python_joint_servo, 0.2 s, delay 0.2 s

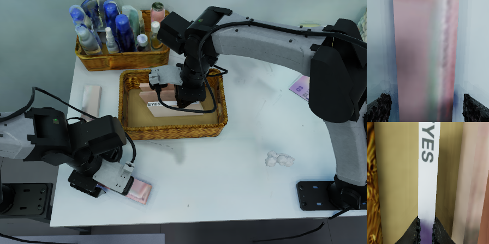R joints 52 127 104 -63 -16 -39, 233 -21 51, -18 21 -96, 98 5 -18, 12. L joints -72 81 39 -37 9 40, 47 158 21, -10 -21 -97, -91 40 1, 66. Camera -120 5 716, 41 -4 -91, -2 -100 3
right.servo_j([0.910, 2.214, 1.808, -1.100, -0.276, -0.687])
right.gripper.move(0.012)
left.servo_j([-1.264, 1.422, 0.681, -0.646, 0.157, 0.696])
left.gripper.move(0.066)

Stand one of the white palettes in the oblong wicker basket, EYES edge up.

right.servo_j([0.911, 2.218, 1.812, -1.064, -0.262, -0.687])
right.gripper.move(0.006)
left.servo_j([-1.265, 1.422, 0.683, -0.649, 0.160, 0.695])
